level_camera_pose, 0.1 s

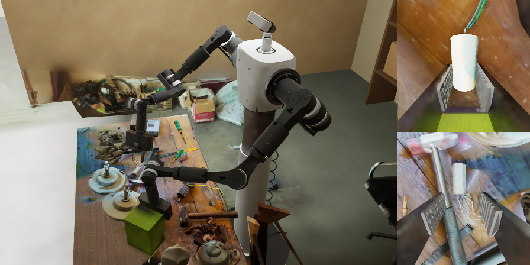R -316 1231 1554, -12 94 -31, -93 1 37, 43. L -175 1276 1178, 8 99 15, 86 0 -50, 26. Camera 1297, 0 56 83, 100 0 0
R421808638488594469407501537043 L456819544508599515586500450026

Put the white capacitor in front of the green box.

R420809632488594469407501537037 L456820545509598515586500449000
